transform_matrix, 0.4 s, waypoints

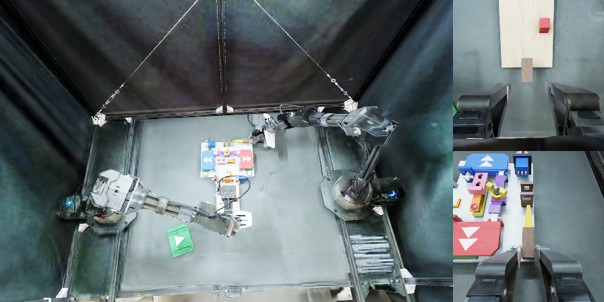R 256 -108 44, 2 70 -71, 100 -4 0, 16. L -81 9 90, 31 -2 -95, -4 -100 1, 38. Camera -269 8 1036, 44 -1 -90, -5 -100 -2
right matrix: 0.027 0.999 0.024 0.256 0.710 -0.036 0.704 -0.108 0.704 -0.002 -0.710 0.044; gripper: 0.016
left matrix: 0.948 -0.043 0.314 -0.081 -0.037 -0.999 -0.025 0.009 0.315 0.012 -0.949 0.090; gripper: 0.038

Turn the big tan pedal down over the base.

right matrix: 0.027 0.999 0.025 0.257 0.710 -0.037 0.703 -0.108 0.704 -0.001 -0.710 0.044; gripper: 0.000
left matrix: 0.948 -0.031 0.318 -0.069 -0.027 -0.999 -0.016 0.010 0.318 0.007 -0.948 0.075; gripper: 0.040
